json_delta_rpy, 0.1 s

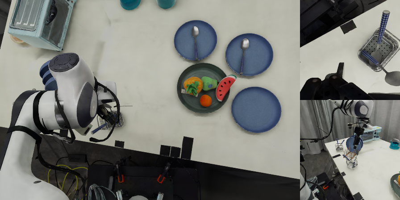R 450 85 240, -34 10 -94, 59 80 -12, 80. Camera 421 -205 926, 13 15 -98, -2 -99 -15

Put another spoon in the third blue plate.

{"arm": {"position": {"x": 0.1, "y": 2.4, "z": 0.0}}}
